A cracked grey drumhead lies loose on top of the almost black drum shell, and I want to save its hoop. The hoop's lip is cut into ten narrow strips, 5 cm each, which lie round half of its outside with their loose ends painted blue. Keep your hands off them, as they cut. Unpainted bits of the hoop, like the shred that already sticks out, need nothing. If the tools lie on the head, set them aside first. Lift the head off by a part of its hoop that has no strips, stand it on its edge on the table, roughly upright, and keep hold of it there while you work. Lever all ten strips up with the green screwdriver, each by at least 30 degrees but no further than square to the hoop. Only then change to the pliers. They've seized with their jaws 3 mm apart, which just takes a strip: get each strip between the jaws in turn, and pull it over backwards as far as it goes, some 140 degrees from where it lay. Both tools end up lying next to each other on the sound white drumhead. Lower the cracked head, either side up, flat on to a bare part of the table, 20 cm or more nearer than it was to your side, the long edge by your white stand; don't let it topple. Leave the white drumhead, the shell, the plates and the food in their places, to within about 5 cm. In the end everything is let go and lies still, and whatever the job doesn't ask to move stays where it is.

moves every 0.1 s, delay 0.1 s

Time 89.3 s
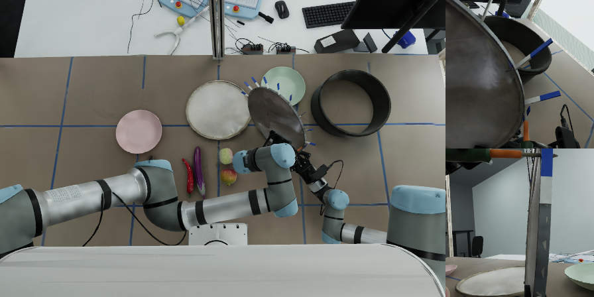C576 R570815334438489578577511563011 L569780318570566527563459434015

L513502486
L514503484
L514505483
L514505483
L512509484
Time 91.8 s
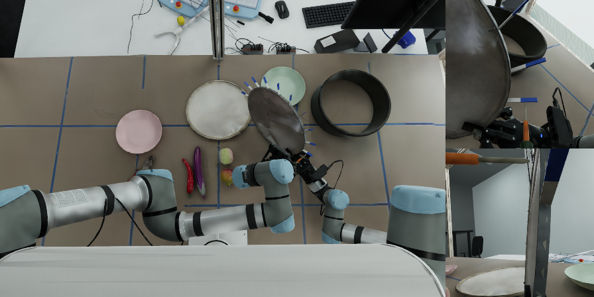C576 R570815334438489578577511563011 L569785307571565527563459434015

L497498497
L497498498
L497498498
L497498498
L497498497
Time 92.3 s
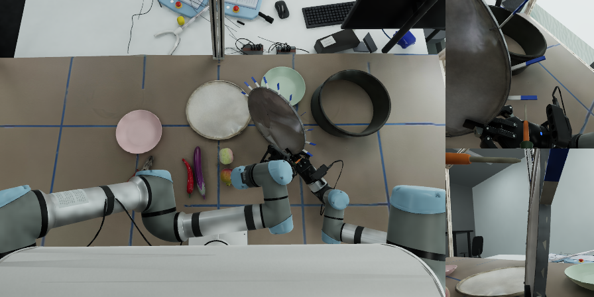C576 R570815334438489578577511563011 L568785307571565527563459434015

L497498497
L498498497
L498498498
L499498498
L499498499
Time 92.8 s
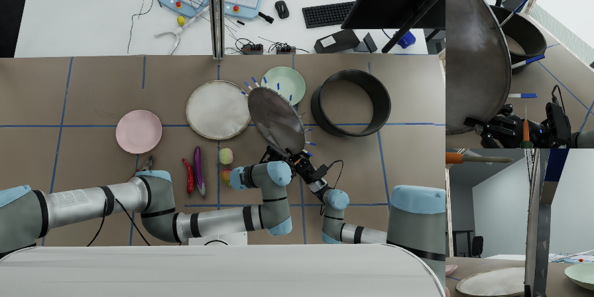C576 R570815334438489578577511563011 L567785306571565527563459434015

hold
hold
hold
hold
hold
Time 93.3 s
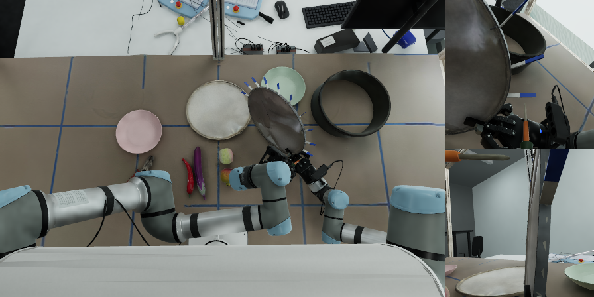C576 R570815334438489578577511563011 L567784306571565527563459434015

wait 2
L486509515501499502490
L447527551504496506490
L395547596508493511490
L402542590507493511490
L421532570506495508490
L394534585507493510490
L418525564505495508490
